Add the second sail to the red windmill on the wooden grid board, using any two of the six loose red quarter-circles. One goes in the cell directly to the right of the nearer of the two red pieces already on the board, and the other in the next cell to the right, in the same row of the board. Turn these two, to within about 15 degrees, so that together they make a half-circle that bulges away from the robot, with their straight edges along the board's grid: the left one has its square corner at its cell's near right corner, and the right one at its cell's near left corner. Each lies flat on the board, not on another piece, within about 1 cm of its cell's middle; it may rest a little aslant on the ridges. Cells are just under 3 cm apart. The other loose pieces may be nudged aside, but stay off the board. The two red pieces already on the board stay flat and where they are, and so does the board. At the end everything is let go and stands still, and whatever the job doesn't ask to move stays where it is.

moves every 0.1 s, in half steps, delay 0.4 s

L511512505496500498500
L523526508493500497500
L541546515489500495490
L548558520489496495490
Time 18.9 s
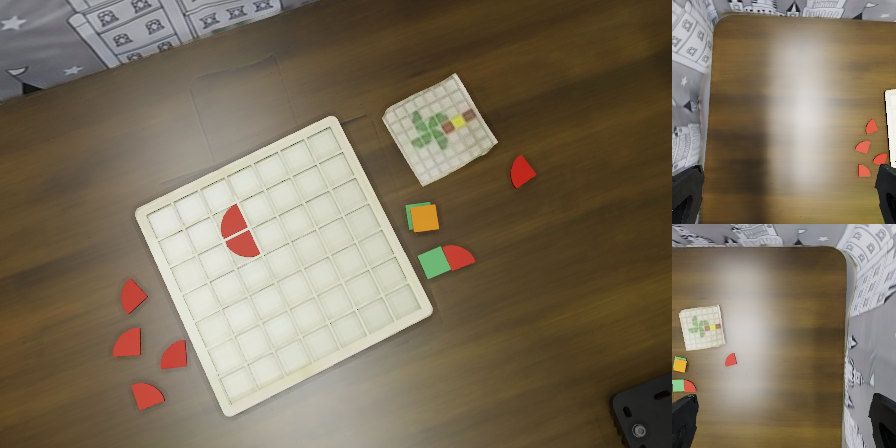C579 R577618311482590539594504535090 L410616248486590541593497537090

L543552521490494498494
L541550522492490499492
L540548524494490499492
L544556523492490499500
L546562524490490498492
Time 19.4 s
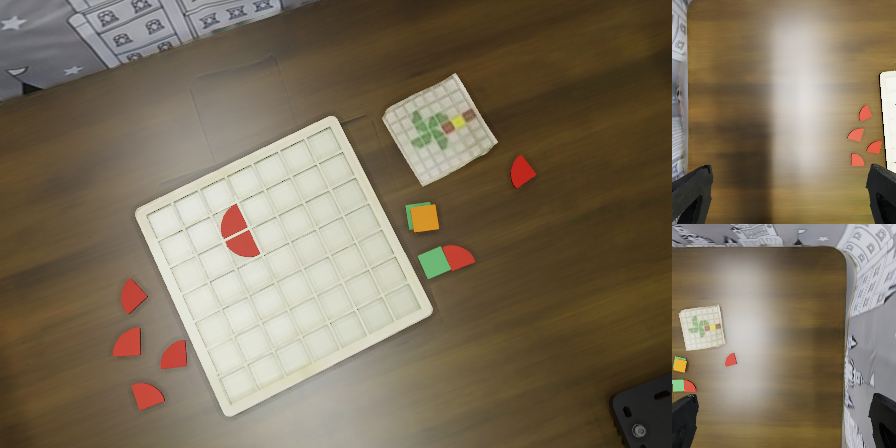C579 R577618311482590539594504535090 L418625250491594534594497534080

L545564526490488498492
L545564528488488497500
L545566528488488497492
L545566528488488497493
L544568523488490497500
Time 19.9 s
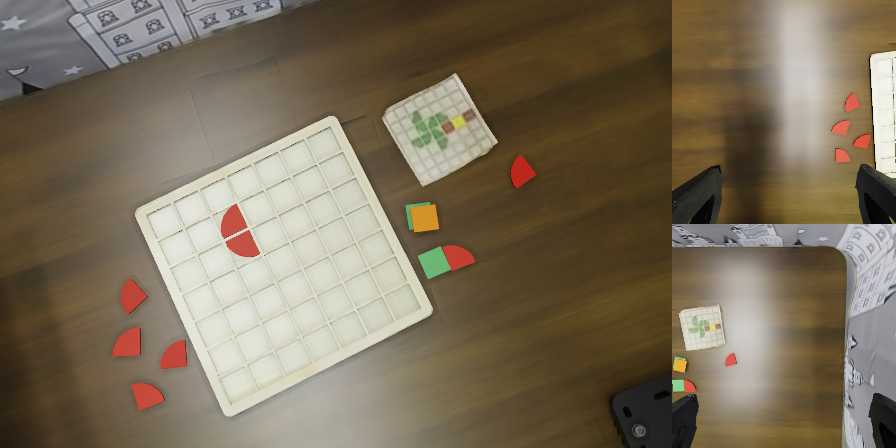C579 R577618311482590539594504535090 L429636254493596526594498533067

L544570523488490497493
L543572523488490497493
L543572521486490496500
L542574520486492496495
L542576518488492497495
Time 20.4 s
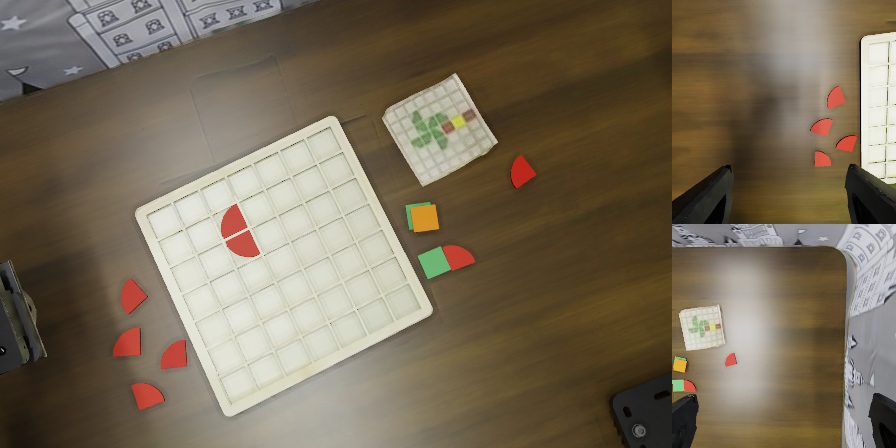C579 R577618311482590539594504535090 L439650258495599516594499535057

L541578515489494495500
L538578514489494495500
L530570511489494495500
L527562509491494496500
L522552505493494497500
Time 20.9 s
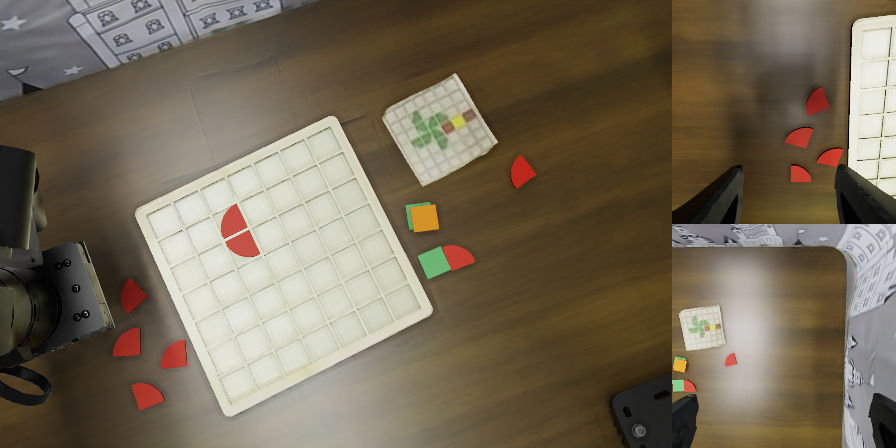C579 R577618311482590539594504535090 L448664262496600507593501536047

L517540501493496497500
L514536497493496497500
L511532496493496497500
L510530491493498497500
L508528491492498499500
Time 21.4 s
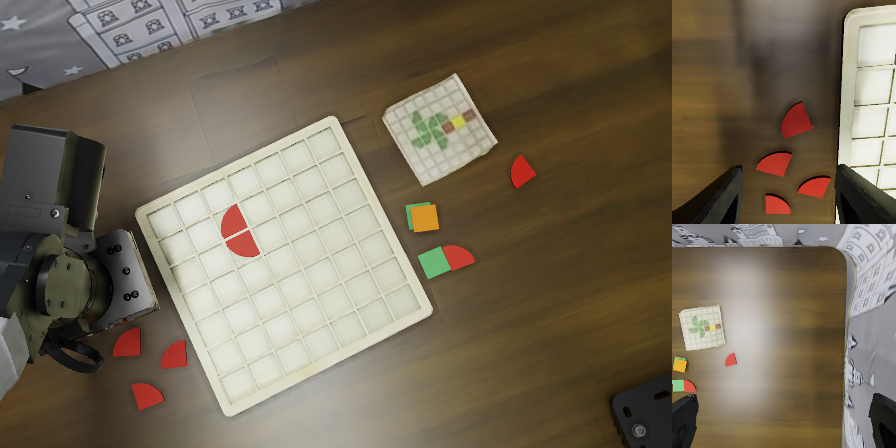C579 R577618311482590539594504535090 L453676265498600502593501538047

L507528488490498498500
L507528488490498498500
L507526488490498498500
L506520487492498499500
L506514487492498499500
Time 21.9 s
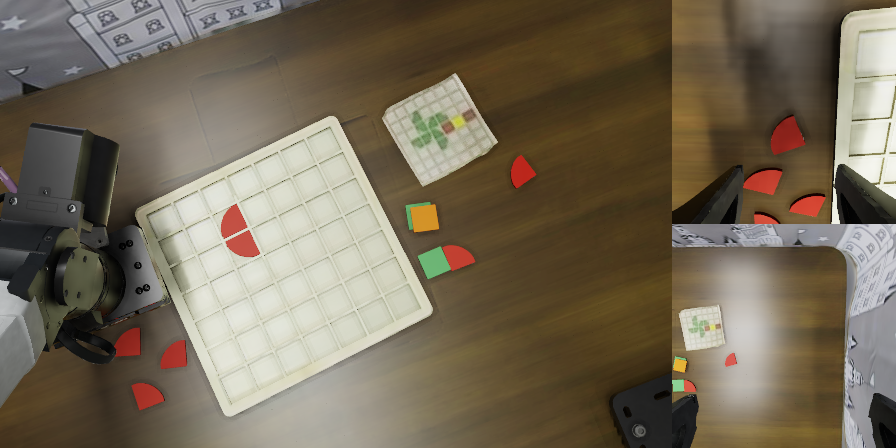C579 R577618311482590539594504535090 L454681266499600501592500538047

L504512486492498499500
L504512486492498499500
L504510486494498499500
L504510486493498501500
L503508488493498501500
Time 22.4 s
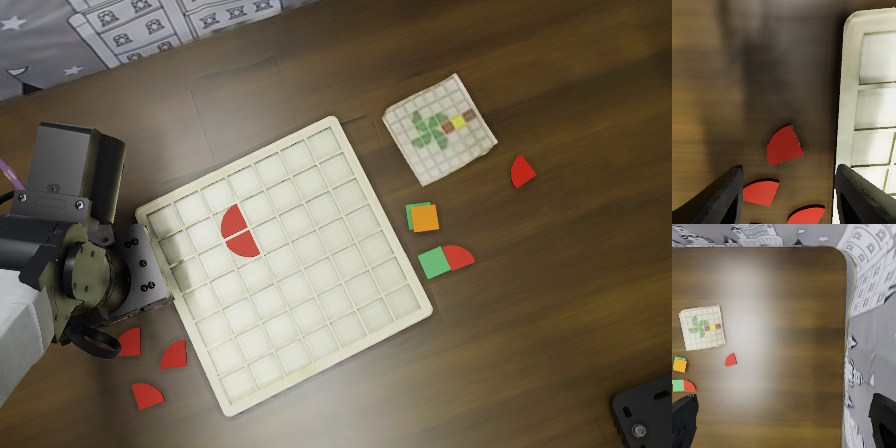C579 R577618311482590539594504535090 L455683266500600500592500538047

L502506490
L499502491
L499498493
L500498496
L499498497
hold
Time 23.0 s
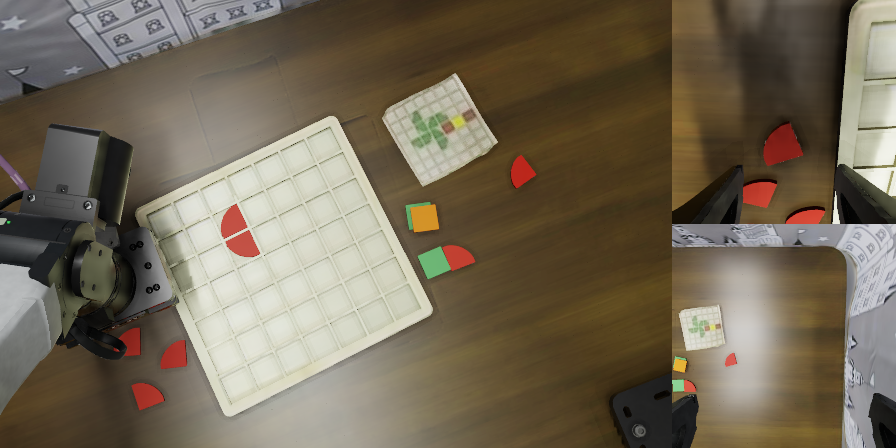C579 R577618311482590539594504535090 L455685265500600498592501539047

hold
hold
hold
L500508500503500499492
L501516498503500499492
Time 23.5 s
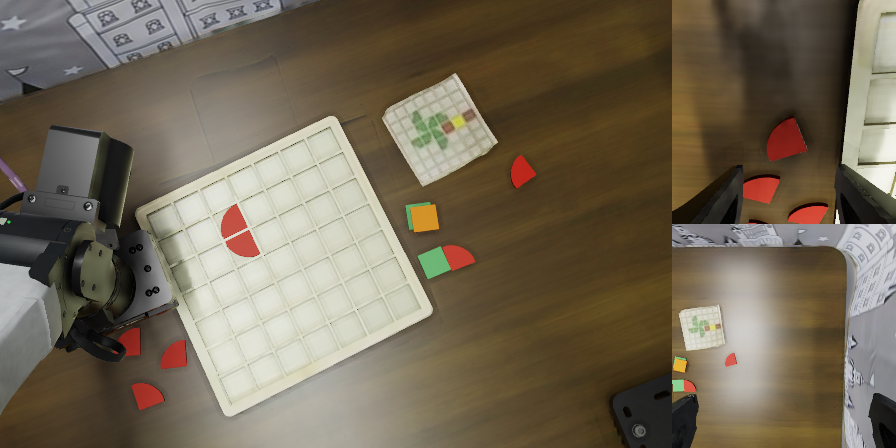C579 R577618311482590539594504535090 L455685264499600496592502540047

L501518498503500499495
L501520503
L501520507
L501520507
L499518506
L499514506
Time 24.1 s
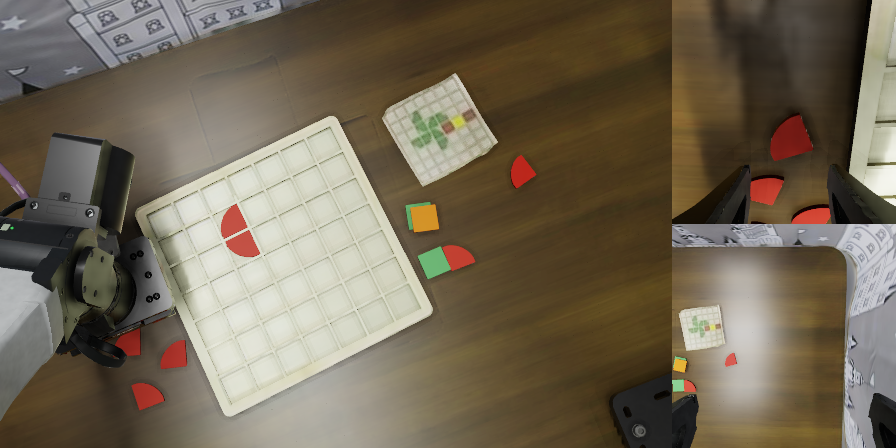C579 R577618311482590539594504535090 L455686263499600496592502540039

L500510504
L500510504
L501510503
L501508503
L499508502
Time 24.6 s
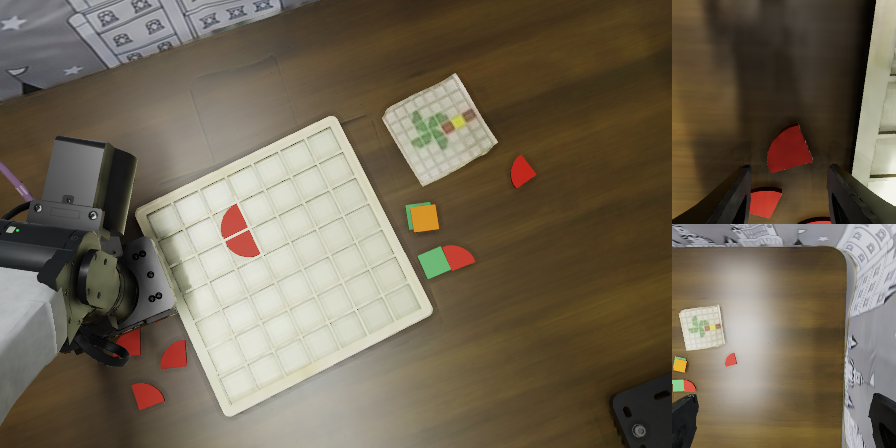C579 R577618311482590539594504535090 L455688264499600497592502540039

L499506502
L499504502
L500504500
L500506500
L500510500
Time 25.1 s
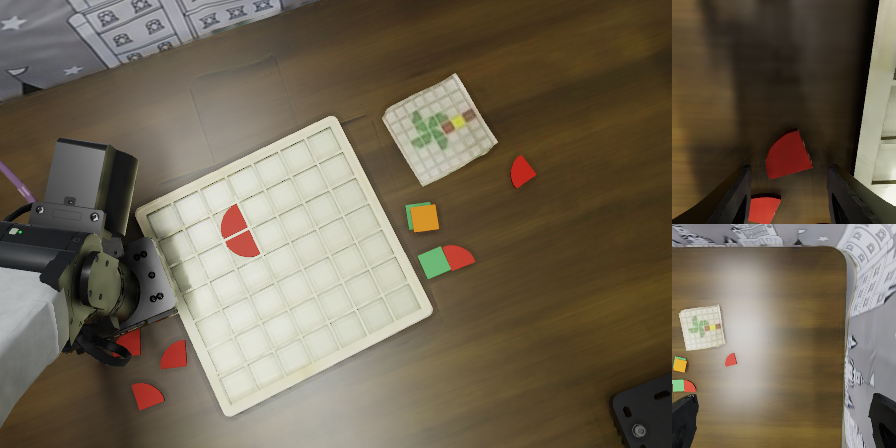C579 R577618311482590539594504535090 L455689264499600497592502540039

L500508500
L500504500
L498504499
L498504499
L498504499
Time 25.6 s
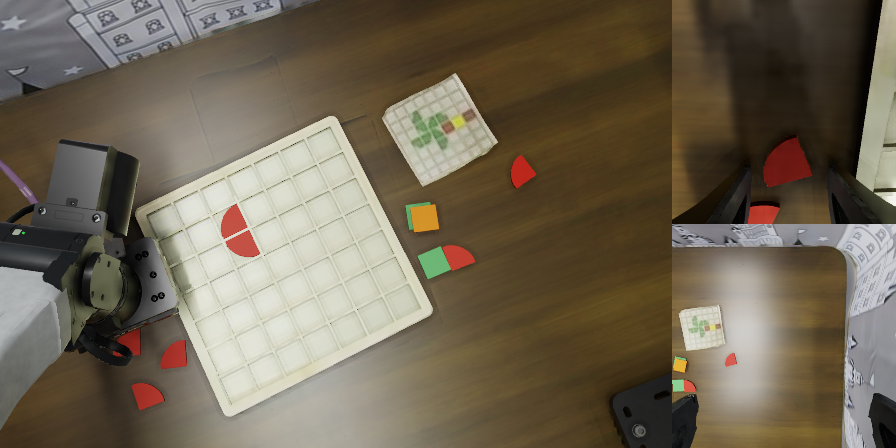C579 R577618311482590539594504535090 L455690264500600498592501540039

L498504499
L498504499
L498504499
L498504499498500499478
L498504499497500501478
L498504499497500501488
L499504497497500501495
L499504497497500501495
L499504497497500501495
L499494497498500499505
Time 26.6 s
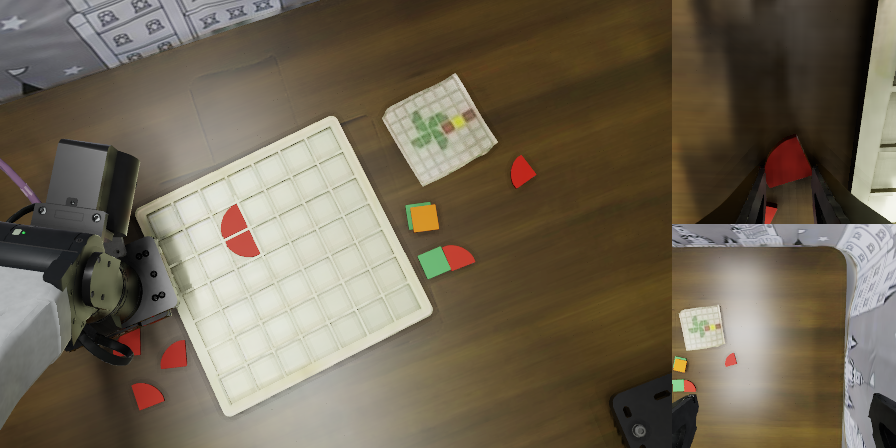C579 R577618311482590539594504535090 L456690264500600498592501540023

L499484497
L506462501497506501500
L511440505497512501500
L538434518500516500500
L561438530503520499500
L571448528502520501500
L573466527500520500500
L571482526495516502500
L571488526495516502500
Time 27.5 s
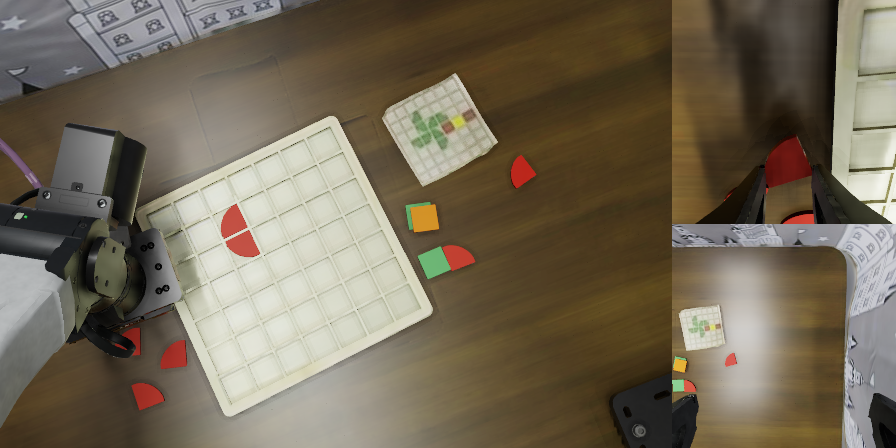C579 R577618311482590539594504535090 L459685266500600497594501535023

L571490528497514501500
L563490525497512501500
L552492520497510501500
L542492518497508501500
L532490512
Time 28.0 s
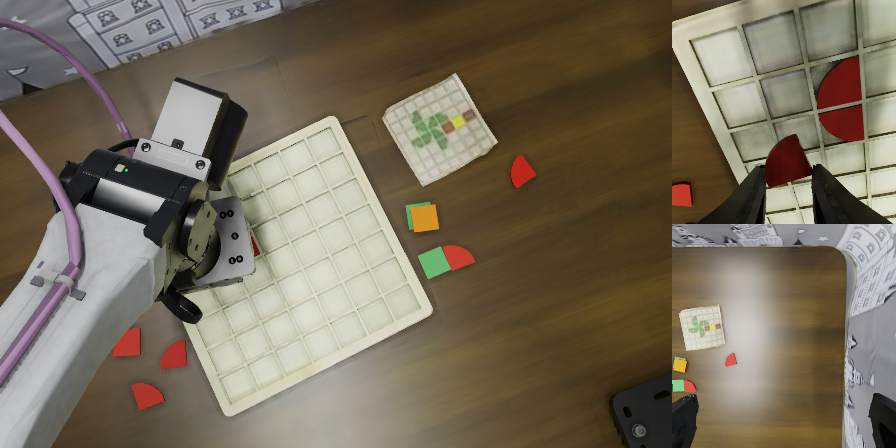C579 R577618311482590539594504535090 L474682273500600498598501521023

L525494508500504500500
L519496506500504500500
L517500507
L518500510500504500500
L519500512503506499500
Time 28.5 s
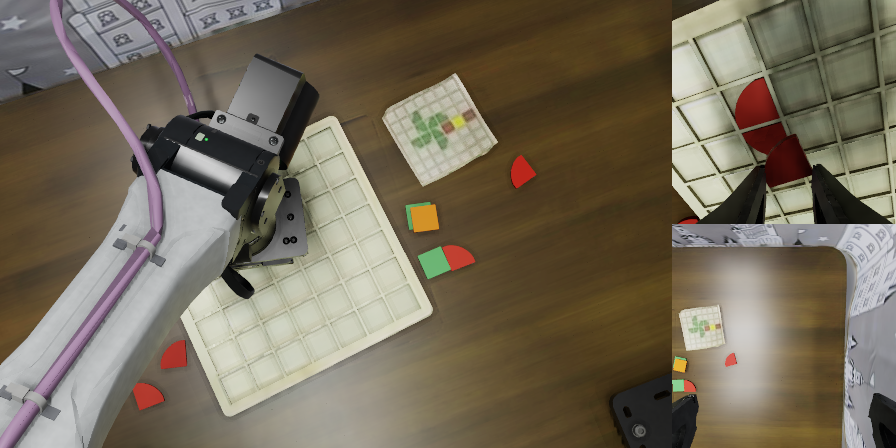C579 R577618311482590539594504535090 L484683278499600497599501514023

L519498512503506499500
L517496512503506499500
L514492513503506497500
L510490513503504497500
L510488513
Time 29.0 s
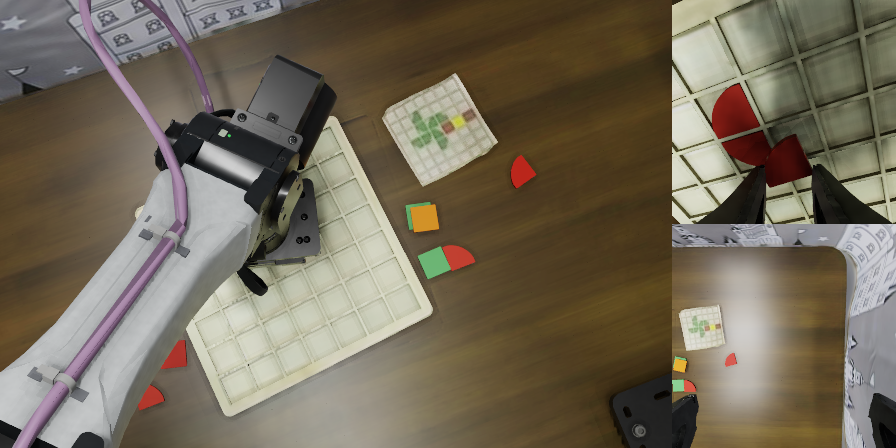C579 R577618311482590539594504535090 L486686278498600495599502512023

L508488512
L508488512
L507488509
L505492504
L503496499
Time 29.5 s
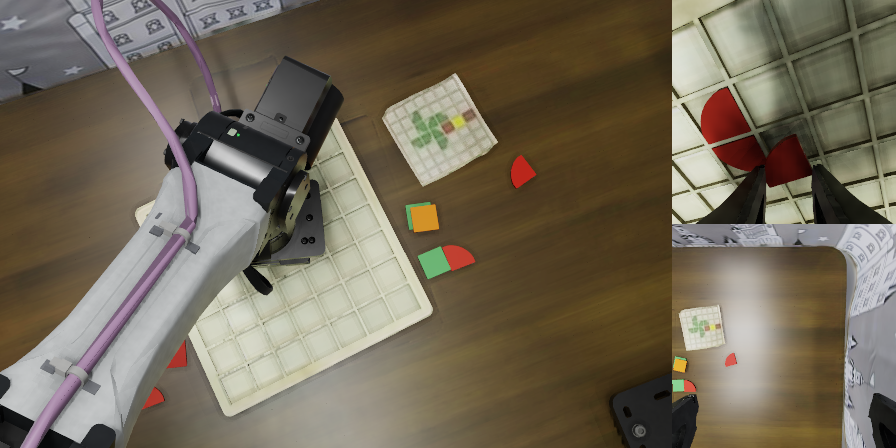C579 R577618311482590539594504535090 L487686278498600495599502511023

L500498496
L500498496
hold
hold
hold
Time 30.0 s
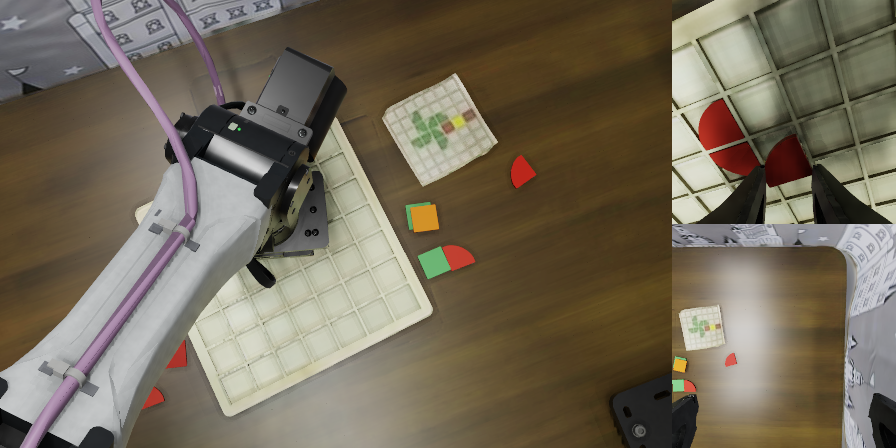C579 R577618311482590539594504535090 L488685280499600497600501510023

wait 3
L501504498502502501500
L502510496502506501500
L501514494502506501500
L500518496
L499520497
L499516502
L497516501
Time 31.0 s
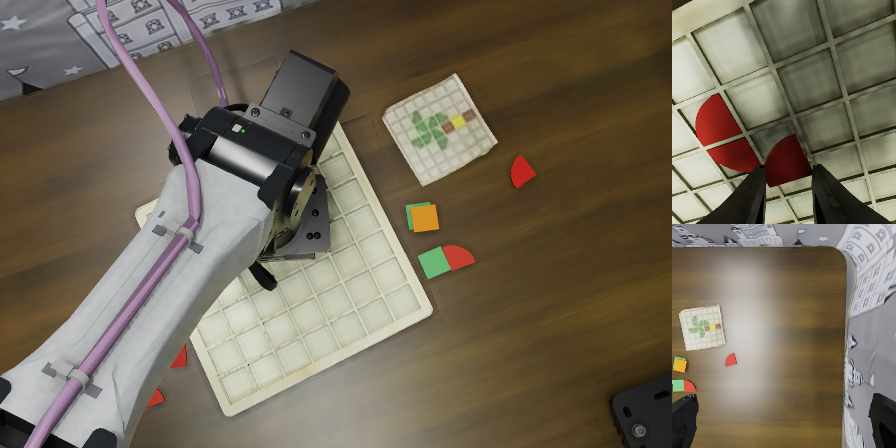C579 R577618311482590539594504535090 L489685279499600497600501508023

L498514499
L496514498
L496512498
L496514498
L496510498
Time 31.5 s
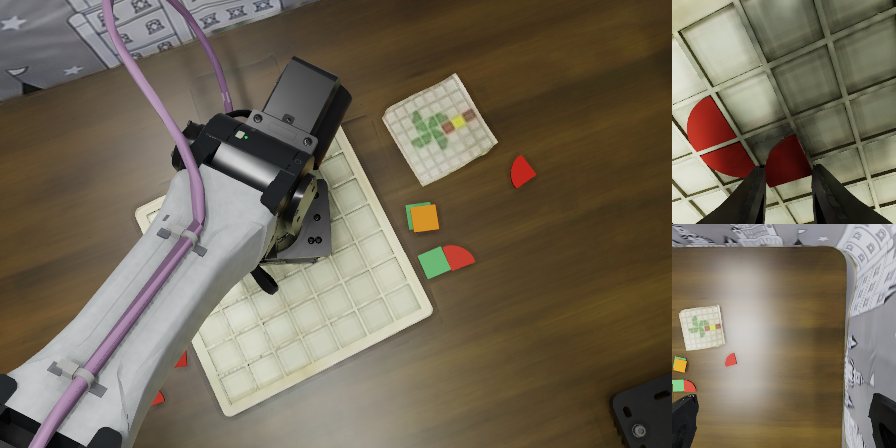C579 R577618311482590539594504535090 L489687279499600497600501507023

L498508499
L497504501
hold
hold
hold
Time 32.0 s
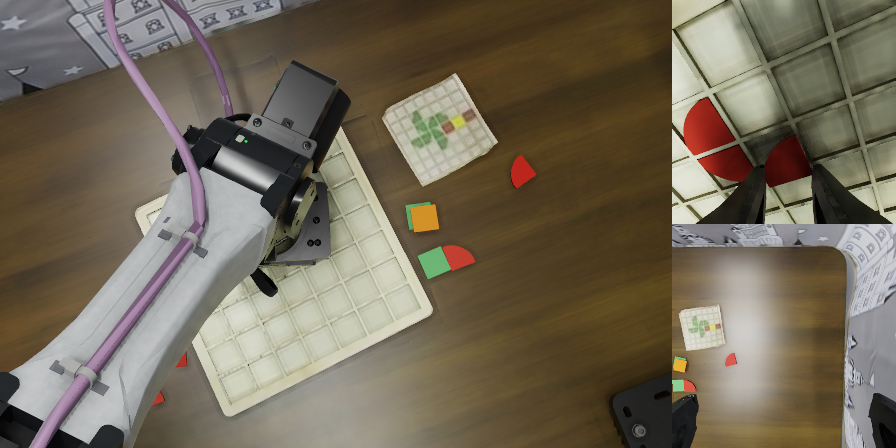C579 R577618311482590539594504535090 L489688278499600497600501507023

L498502499497500501514
L498502499497500501512
L498500499500500500507
L499496502
L499494502
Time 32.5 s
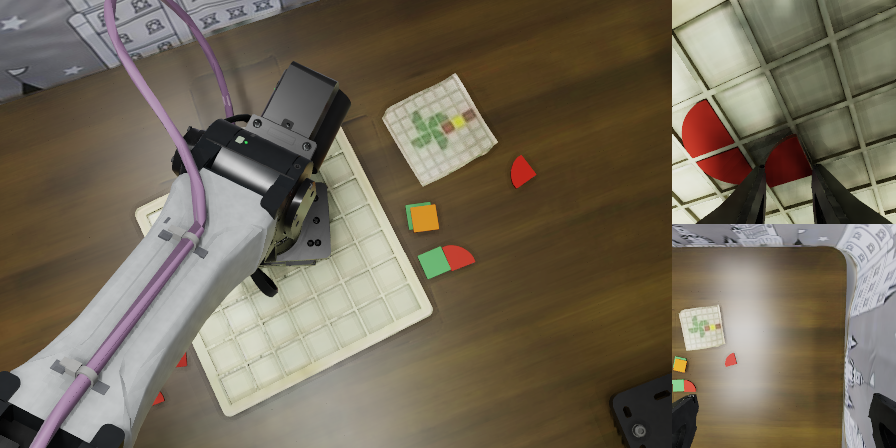C579 R577618311482590539594504535090 L489688279499600497600501507025

L501494503
L502488501
L502482501
L490468493500506500500
L480452487500512500500
L458448471501518498506
L439448459503520499506
L426456449503520499500
L427470451503522499505
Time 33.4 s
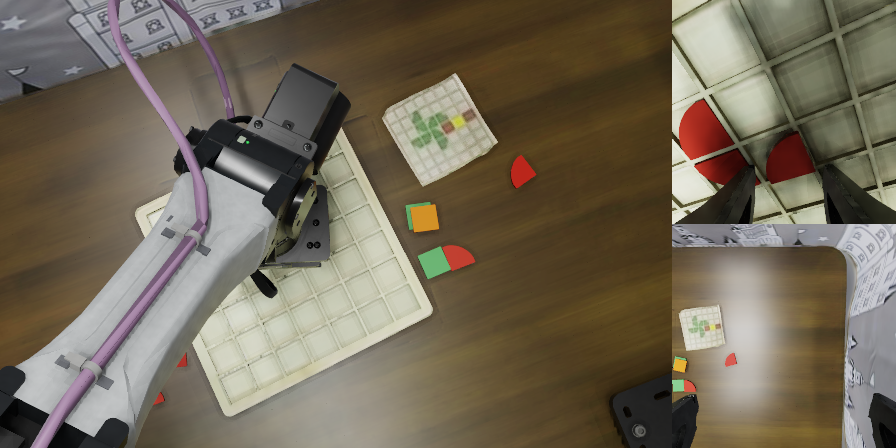C579 R577618311482590539594504535090 L488688278498600496600502505035

L429480452505526498505
L429486457506526496500
L450488474508522497500
L455490478508520497500
L457496479510520498500
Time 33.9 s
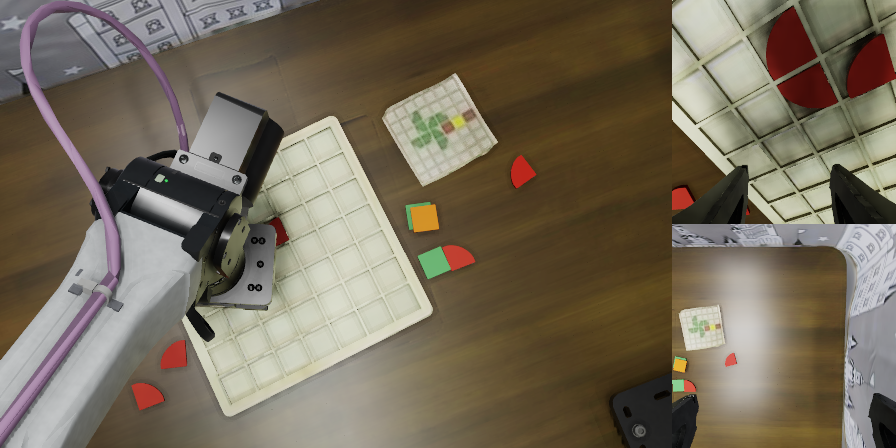C579 R577618311482590539594504535090 L476682268498600494600502494043

L454500471508520497500
L455498478508516497500
L469494491510514498500
L476498494510514498500
L482500497508512497500
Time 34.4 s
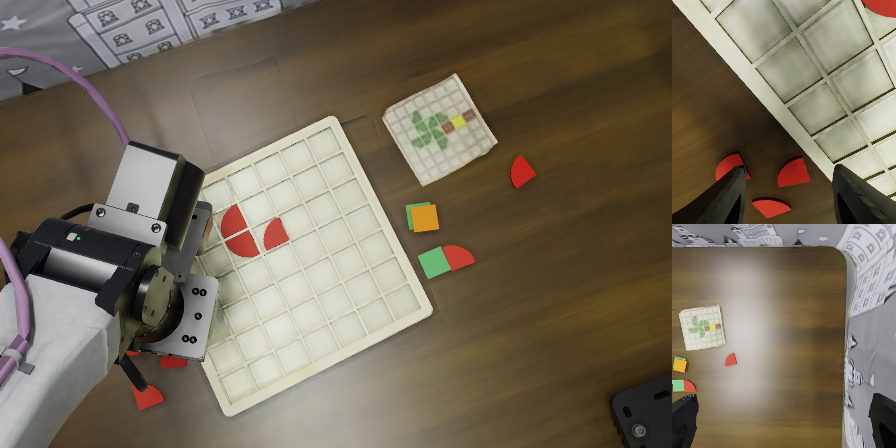C579 R577618311482590539594504535090 L464683259498600493598501482045

L482500497507510499500
L485498500507508499500
L487498499508508497500
L487498499508506497500
L486498498507506499500
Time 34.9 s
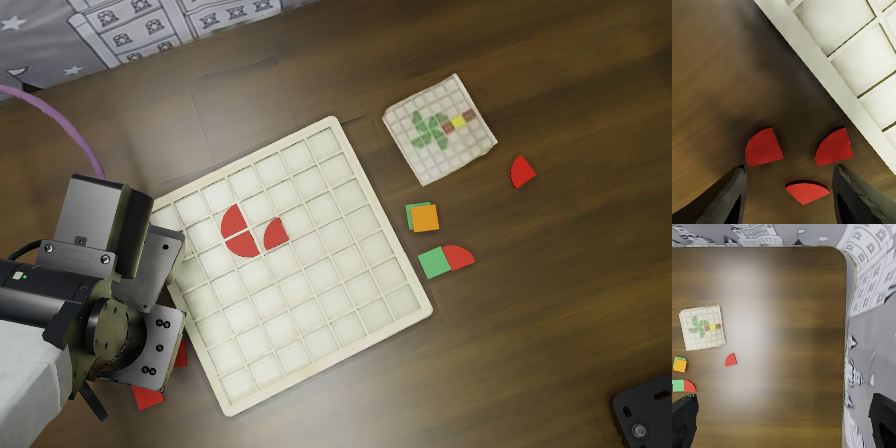C579 R577618311482590539594504535090 L458684255498600494597500475045

L491496501507504499500
L494494504507504499500
L498494506507502499500
L497492507507500499500
L498492506507500499500
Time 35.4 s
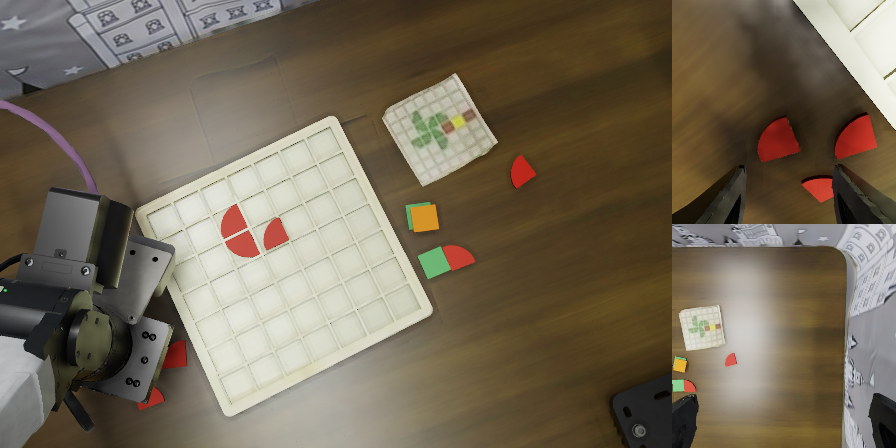C579 R577618311482590539594504535090 L455685253498600494596500471045

L499492506507500499500
L499492506505500498500
L499494506
L500496504
hold
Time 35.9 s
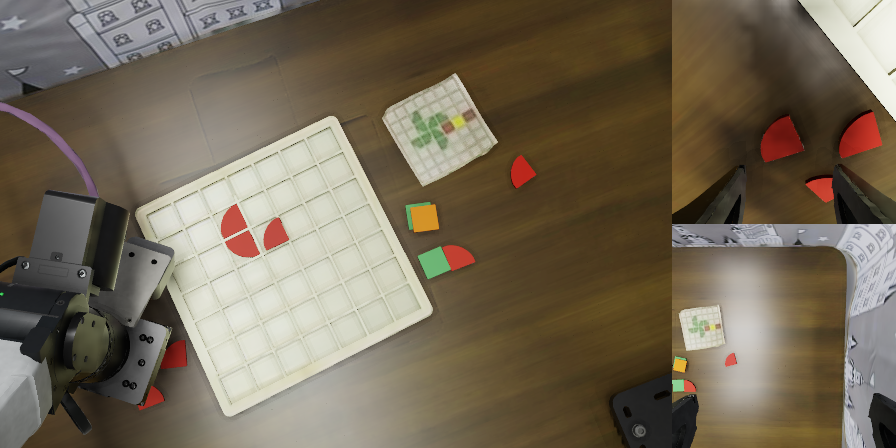C579 R577618311482590539594504535090 L454685253498600495595500470045

hold
hold
hold
hold
L498510499500498500496
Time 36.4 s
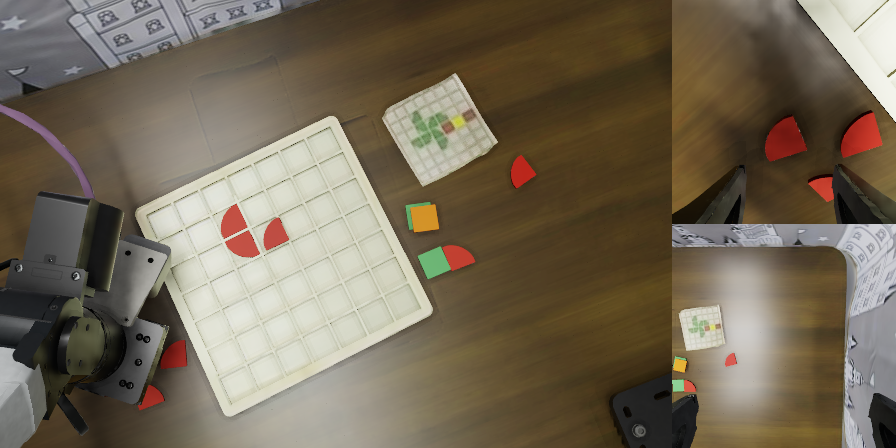C579 R577618311482590539594504535090 L454685253498600497595501470045

L497518497
L497520497
L498524495
L499524497
L497524497
L498524495
L498522495
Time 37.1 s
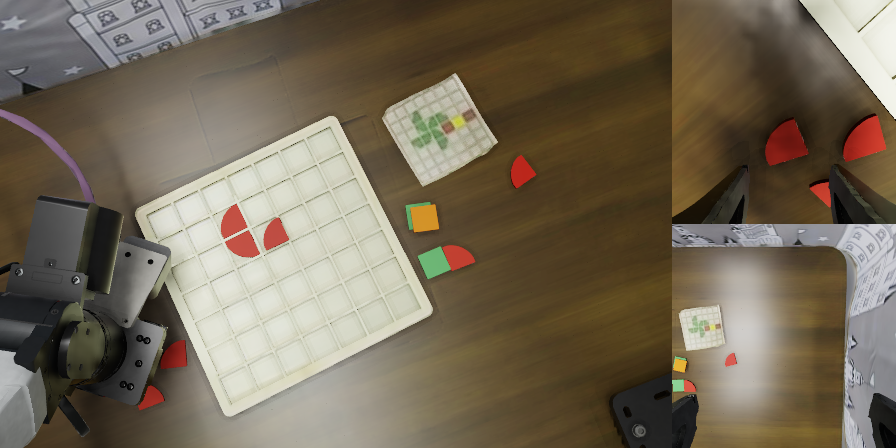C579 R577618311482590539594504535090 L454685253499600498595501470041

L499520493
L497518492
L498516490
L498516490495498502500
L498516488495498502500
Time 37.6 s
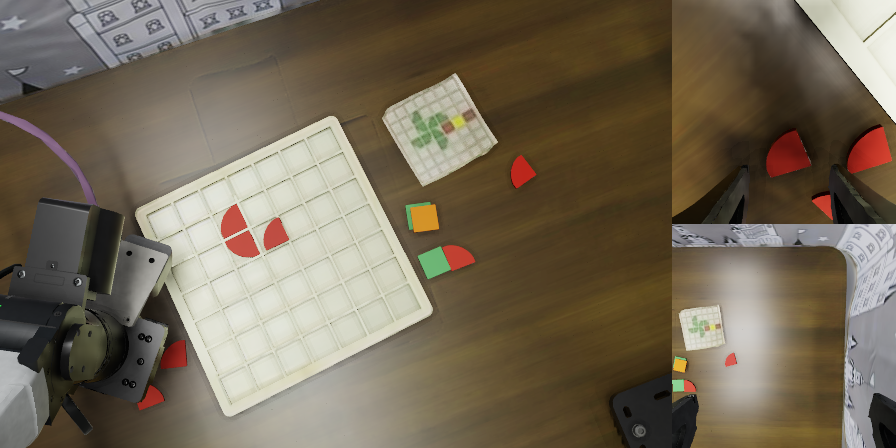C579 R577618311482590539594504535090 L454687254499600499595501470041

L498514490
L500510496
L500506500
L500506500
L500508500
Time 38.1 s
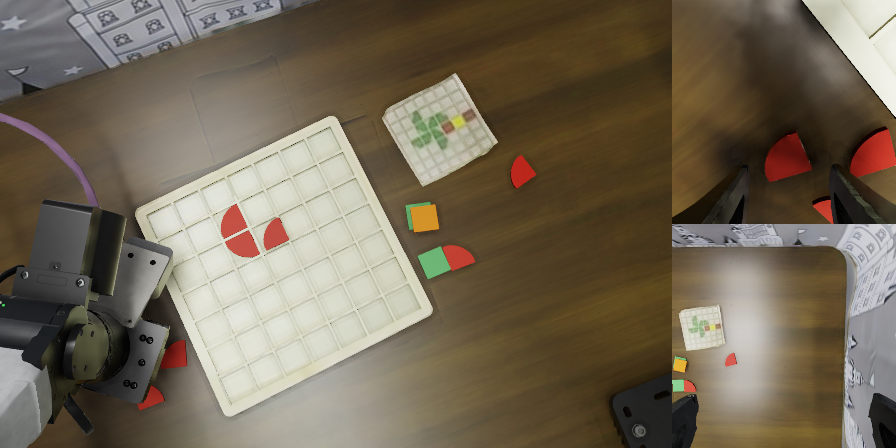C579 R577618311482590539594504535090 L454689253499600498595501470041

L501508498
L501506498
L500504500
hold
L501504498
